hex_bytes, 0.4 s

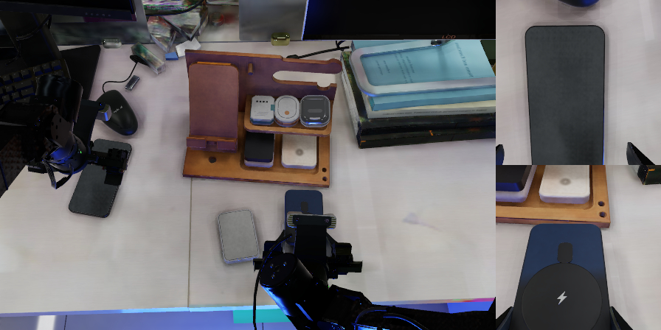R 102 817 319, 4 53 85, 100 -2 -4, 67. L -273 784 430, 4 97 26, 98 0 -18, 87. Camera 854, 1 87 49, 100 -1 0

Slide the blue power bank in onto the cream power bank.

9177C39A67B9802846779800800800800800800000
